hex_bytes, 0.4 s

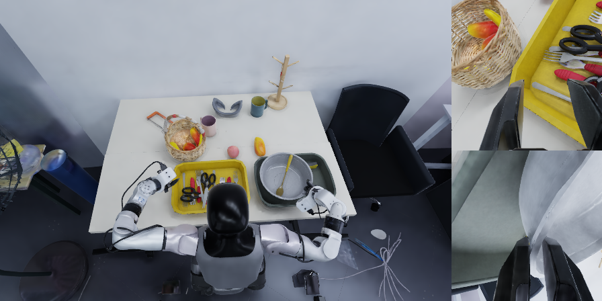R 352 969 443, -8 80 59, -67 -48 56, 8. L -212 916 482, 50 55 67, 57 37 -73, 34. Camera 1071, 0 83 55, 100 0 0

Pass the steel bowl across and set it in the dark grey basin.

7F97EE8067F37F582FFFF62C6EF7DCA747592849C6
